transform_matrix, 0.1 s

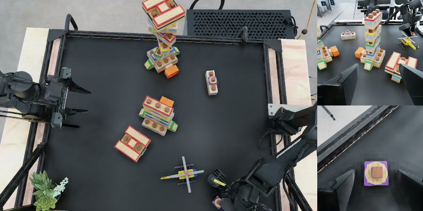R -292 -234 14, -41 40 -82, 69 72 0, 59. L -1 234 201, -1 -94 -33, -100 1 1, 56. Camera -223 -13 959, 28 2 -96, 5 -100 0
right matrix: -0.593 0.694 -0.409 -0.292 0.570 0.720 0.396 -0.234 0.569 0.001 -0.822 0.014; gripper: 0.059
left matrix: 0.002 -1.000 -0.011 -0.001 -0.333 0.010 -0.943 0.234 0.943 0.005 -0.333 0.201; gripper: 0.056

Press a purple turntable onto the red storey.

right matrix: -0.595 0.692 -0.409 -0.293 0.568 0.722 0.395 -0.234 0.568 0.002 -0.823 0.015; gripper: 0.058
left matrix: 0.002 -1.000 -0.011 -0.001 -0.334 0.010 -0.942 0.234 0.943 0.005 -0.334 0.201; gripper: 0.057
